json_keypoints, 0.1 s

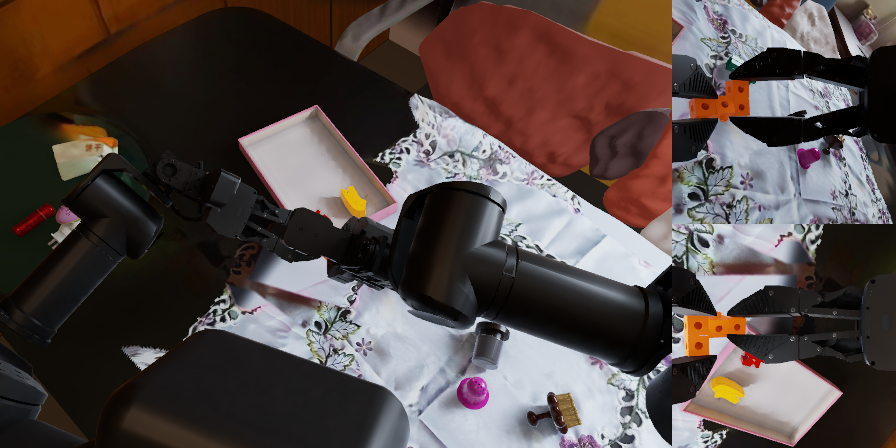R 444 72 136, 42 41 -81, 90 -8 43, 38. L 443 117 121, 17 -84 -51, -90 8 -42, 19. Camera 25 -70 876, 52 19 -83, 34 -94 0
{"right": {"points": [394.2, 21.8, 233.4, 418.3, 73.9, 124.1, 470.6, 69.3, 148.8]}, "left": {"points": [423.5, 218.3, 182.5, 425.9, 118.7, 112.9, 460.9, 115.6, 129.3]}}

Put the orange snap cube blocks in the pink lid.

{"right": {"points": [394.2, 21.7, 233.4, 408.9, 74.7, 119.6, 480.0, 68.5, 153.3]}, "left": {"points": [423.5, 218.3, 182.6, 434.4, 118.0, 116.9, 452.4, 116.4, 125.3]}}
